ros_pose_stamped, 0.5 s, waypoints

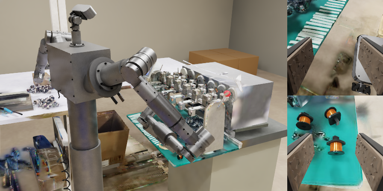R 355 -262 58, 70 -12 -71, -18 -98 -1, 46. L 341 291 169, 16 -75 -64, -98 -21 0, 50. Camera -563 -1214 843, 55 76 -34, 81 -59 0
right_pose: {position: {x: 0.3548, y: -0.2620, z: 0.0584}, orientation: {x: 0.920, y: -0.086, z: 0.382, w: 0.029}}
right_gripper: {position: 0.0456}
left_pose: {position: {x: 0.3407, y: 0.2906, z: 0.1690}, orientation: {x: 0.705, y: -0.568, z: 0.330, w: 0.267}}
left_gripper: {position: 0.0500}

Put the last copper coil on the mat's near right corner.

right_pose: {position: {x: 0.3632, y: -0.2486, z: 0.0684}, orientation: {x: 0.916, y: -0.095, z: 0.388, w: 0.017}}
left_pose: {position: {x: 0.3419, y: 0.2925, z: 0.1686}, orientation: {x: 0.706, y: -0.567, z: 0.330, w: 0.267}}
left_gripper: {position: 0.0502}
